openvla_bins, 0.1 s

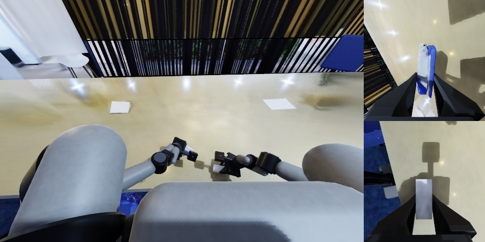R 208 253 640, -45 56 70, 20 -70 69, 31. L 0 146 701, 29 8 95, -37 93 3, 33. Base. Camera 672, 0 -69 -72

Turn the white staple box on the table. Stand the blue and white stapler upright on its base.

124 130 128 128 123 124 72 126 130 128 135 123 116 77 128 128 128
